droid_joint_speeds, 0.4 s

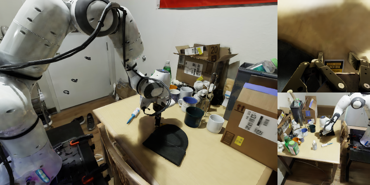R joints -1 38 -1 -115 0 153 42, 592 -14 7, -1 1 -100, 70 71 0, 62. Camera 108 -485 579, 52 72 -47, 82 -58 2

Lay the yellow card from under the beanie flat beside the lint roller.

[0.00, 0.00, 0.00, 0.00, 0.01, -0.01, -0.01, 0.31]
